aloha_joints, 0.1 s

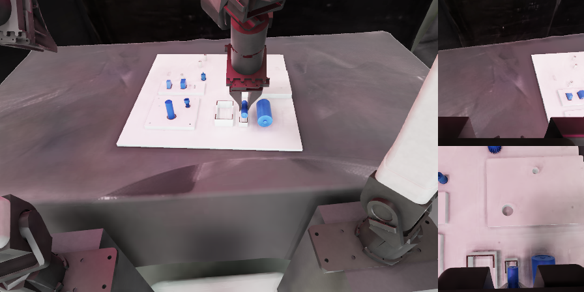R joints 32 96 65 -40 16 39, 294 -89 47, 41 -7 -91, -17 -99 0, 11. L joints 14 74 60 -26 23 17, 356 283 175, 78 -21 -59, -25 -97 1, 26. Camera -137 -2 393, 68 -5 -73, -10 -99 -3
[0.247, 1.296, 1.055, -0.455, 0.402, 0.305, 0.35, 0.563, 1.676, 1.129, -0.697, 0.281, 0.685, 0.15]

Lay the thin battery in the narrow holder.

[0.247, 1.296, 1.055, -0.455, 0.402, 0.305, 0.36, 0.572, 1.688, 1.113, -0.671, 0.282, 0.686, 0.00]
